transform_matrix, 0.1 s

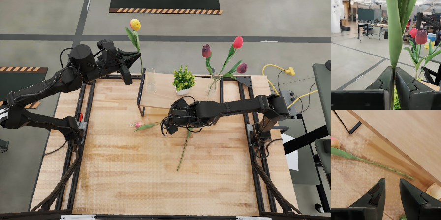R 56 -49 161, 45 32 -84, 58 -81 0, 15. L 179 113 433, 47 -88 -2, -88 -47 8, 3. Camera -310 14 1014, 42 -1 -91, 1 -100 1
right matrix: 0.678 0.584 0.447 0.056 0.489 -0.812 0.318 -0.049 0.549 0.003 -0.836 0.161; gripper: 0.015
left matrix: 0.080 -0.877 0.475 0.179 0.019 -0.475 -0.880 0.113 0.997 0.080 -0.022 0.433; gripper: 0.003

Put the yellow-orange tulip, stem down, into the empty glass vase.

right matrix: 0.695 0.372 0.616 0.058 0.298 -0.928 0.224 -0.004 0.655 0.028 -0.755 0.111; gripper: 0.006
left matrix: 0.053 -0.873 0.484 0.198 0.034 -0.483 -0.875 0.089 0.998 0.063 0.004 0.434; gripper: 0.000
